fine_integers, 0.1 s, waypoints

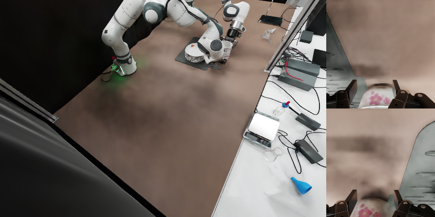R 624 -109 24, -2 60 -80, -100 -3 1, 65. L 620 47 31, -2 -60 -80, 100 -2 -1, 64. Camera 850 -1139 860, -36 42 -83, 83 55 -8
62412,-10949,2378,-18858,18330,6337,6494,61971,4742,3081,18661,18422,-6326,6399

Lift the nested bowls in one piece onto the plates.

63085,-8773,1944,-18610,18463,6298,6492,62884,2453,1849,18346,18678,-6163,6485
